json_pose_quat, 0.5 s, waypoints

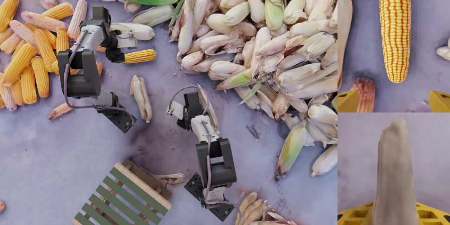R 180 25 45, -11 22 -97, 98 21 -6, 23. L 218 415 135, 21 -17 -96, -65 -76 0, 64. Camera 78 4 1186, 7 8 -99, 66 -75 -1
{"right": {"position": [0.180, 0.025, 0.045], "rotation": [0.115, -0.627, -0.769, -0.053], "gripper": 0.023}, "left": {"position": [0.218, 0.415, 0.135], "rotation": [0.046, 0.930, -0.342, 0.129], "gripper": 0.064}}

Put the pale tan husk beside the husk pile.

{"right": {"position": [0.191, 0.036, 0.070], "rotation": [0.122, -0.620, -0.770, -0.085], "gripper": 0.000}, "left": {"rotation": [0.047, 0.930, -0.342, 0.129]}}
